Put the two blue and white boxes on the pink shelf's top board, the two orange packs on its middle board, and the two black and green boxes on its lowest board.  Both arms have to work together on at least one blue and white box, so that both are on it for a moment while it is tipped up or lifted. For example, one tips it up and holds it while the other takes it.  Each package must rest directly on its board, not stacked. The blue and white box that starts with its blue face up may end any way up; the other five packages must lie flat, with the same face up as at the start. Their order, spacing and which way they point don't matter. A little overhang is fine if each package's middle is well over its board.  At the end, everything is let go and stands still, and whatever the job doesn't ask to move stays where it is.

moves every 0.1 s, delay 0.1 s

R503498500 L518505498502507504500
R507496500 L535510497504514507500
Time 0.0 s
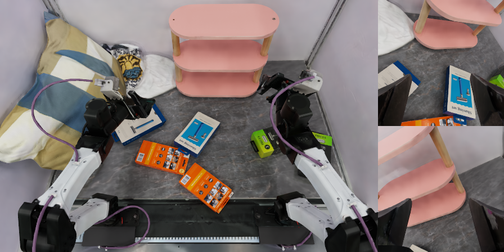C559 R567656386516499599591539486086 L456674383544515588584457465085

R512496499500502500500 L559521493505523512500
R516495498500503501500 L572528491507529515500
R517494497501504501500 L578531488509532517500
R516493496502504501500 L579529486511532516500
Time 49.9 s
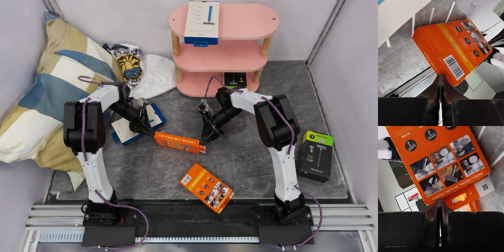C559 R504715359420542457546589501000 L461717369569570481572437529000

R495496498494501509500 L511495499496499494500
R495500498494501509500 L510498498496499494500
R495503498494501509500 L510501498496500494500
R499503496493501508500 L506502498495500494500
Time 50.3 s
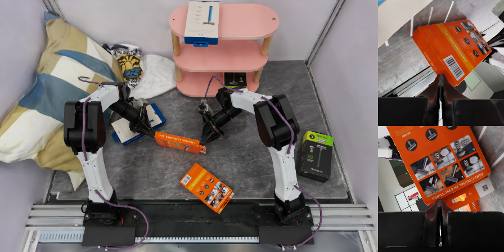C559 R504715359420541457545589502000 L461717369570569481571437530000

R503504494494501507500 L502503499495500494500
R507502492494501506500 L498500499495500495500
R511499490492501506500 L494496498496501495500
R514492490492502505500 L491485500497502497500
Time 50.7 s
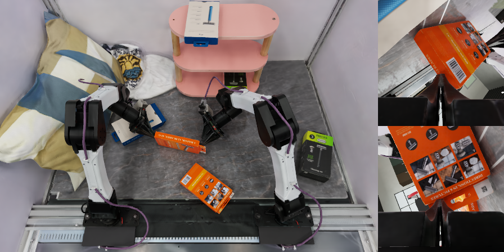C559 R504716358419540457543590503000 L460718369572567479569436534000

R516483491492502504500 L487476502499502498500
R511474494503503505514 L482474504505502502500
R505464497514504506506 L478476502509502505500
R498458497526503507516 L475478498513502509500
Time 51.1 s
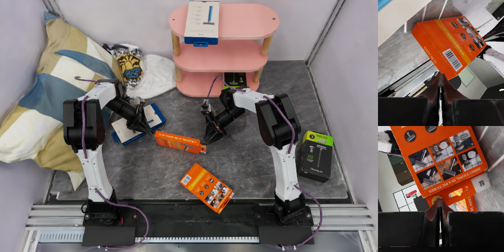C559 R507714358419540458542591506005 L458714371573566480568435534000

R493456500532503507508 L472477497517503512500
R491467501534502507528 L470477496518503513500
R489479499532501505519 L469483495517503514500
R490489498532501504529 L469489496515503514500
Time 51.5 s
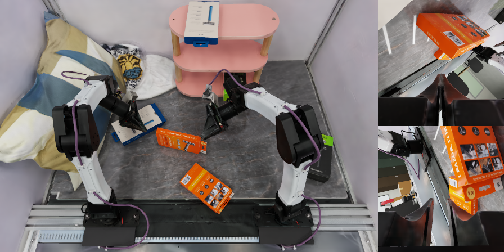C559 R506700359415546475536586537028 L452707371568573490572436527000

R492492500533501504517 L469491497515503514500
R493494502535501504524 L470489498515503514500
R493494503536501504513 L470488499516503514500
R493497504537500504516 L471487500516503515500
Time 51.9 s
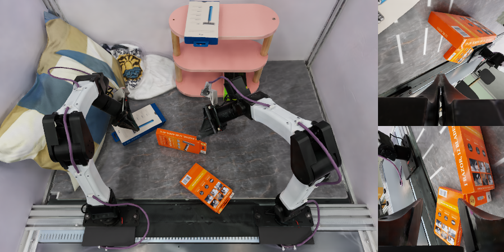C559 R504696358414550492534569564057 L445703370561579498578440520000

R494500505539499504508 L471487501515503515500
R494502506540499505506 L471488502515503515500
R494504507541499505500 L471489503515502514500
R494506506541498505500 L472489504515502514500
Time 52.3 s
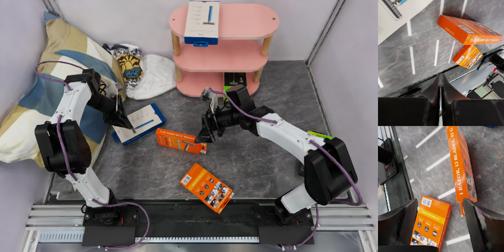C559 R502695357412547509532543584068 L440699370554584508583446513000

R494506506542498505500 L473489505515502514500
R496512501535497504500 L478491503513502513500
R498517496529497503500 L482493502512502512500
R498512498519498502500 L486496501509502510500
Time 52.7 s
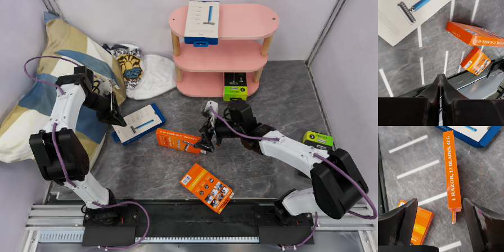C559 R501699356411540521529513595068 L435696371547586518587451508000

R499506500512499502500 L488498502507502508500
R498499502508499502500 L489499503505502507500
R500500501505499502500 L490500502504502507500
R500503498503498501500 L490500502503502506500
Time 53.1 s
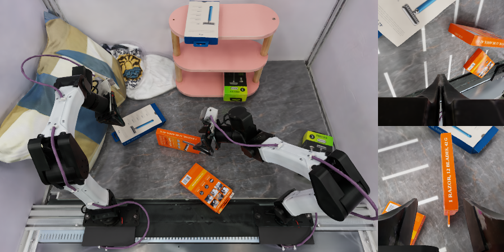C559 R501700356410536526528502596068 L434695371545587521588453506000

R501504496 L490500502503502506500
R501505496 L492499502503501505500
R501504496 L494498502503501504500
R500501497 L496497502502500502500
